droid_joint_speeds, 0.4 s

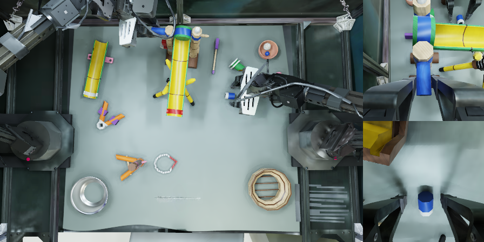R joints -35 1 47 14 28 141, 157 -186 13, 3 26 -97, -99 12 0, 49. L joints 51 14 0 140 -58 -105, 314 66 184, -5 -66 -75, -99 12 -4, 17. Camera 3 -2 854, 7 0 -100, 0 -100 0

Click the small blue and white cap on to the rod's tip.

[0.00, 0.00, 0.01, 0.02, -0.01, -0.04, 0.89, 0.00, 0.00, 0.00, 0.00, 0.00, 0.00, 0.95]
